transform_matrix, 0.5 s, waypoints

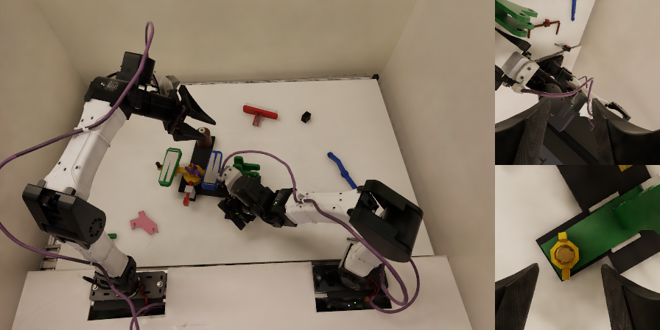R 206 -8 50, 46 49 -74, 75 -66 4, 68. L 306 67 322, 15 -79 -60, 32 -53 78, 46. Camera -169 -24 945, 51 -1 -86, -4 -100 -1
right matrix: 0.465 0.754 0.464 0.206 0.571 -0.656 0.493 -0.008 0.676 0.036 -0.736 0.050; gripper: 0.068
left matrix: 0.936 0.317 0.151 0.306 0.308 -0.535 -0.787 0.067 -0.169 0.783 -0.598 0.322; gripper: 0.046

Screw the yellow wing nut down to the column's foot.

right matrix: 0.450 0.770 0.453 0.212 0.545 -0.638 0.544 0.007 0.708 0.003 -0.706 0.045
left matrix: 0.937 0.317 0.150 0.307 0.307 -0.535 -0.787 0.067 -0.169 0.783 -0.598 0.322
